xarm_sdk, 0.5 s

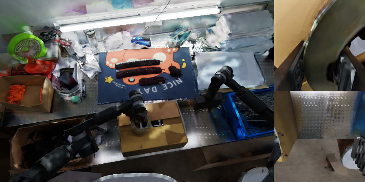R 473 -395 255, -13 -2 -99, 13 -99 0, 73. L 449 9 205, -10 5 -99, -46 -89 0, 25. Camera 53 -19 1314, 47 0 -88, -2 -100 -2
right.set_servo_cartesian([472.8, -395.1, 255.2, -179.9, 7.8, 7.3])
right.set_gripper_position(779)
left.set_servo_cartesian([449.1, 8.7, 204.6, -179.9, 6.3, -27.1])
left.set_gripper_position(261)

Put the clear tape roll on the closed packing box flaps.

right.set_servo_cartesian([472.9, -395.2, 255.2, -179.9, 7.8, 7.2])
right.set_gripper_position(768)
left.set_servo_cartesian([448.9, 8.6, 200.6, -180.1, 6.2, -27.3])
left.set_gripper_position(0)
